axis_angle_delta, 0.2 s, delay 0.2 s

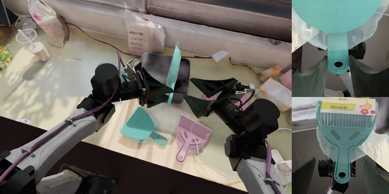R 369 -58 255, 66 74 -11, -18 1 -98, 82. L 336 13 253, 50 -86 -11, 21 -1 98, 36. Camera 101 14 702, 41 12 -90, 28 -96 0

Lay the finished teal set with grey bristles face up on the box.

right position: 0.5 4.9 -0.8; rotation: -0.01 0.49 0.87 2.9; gripper: 8.2
left position: 0.0 0.0 0.0; gripper: 0.0
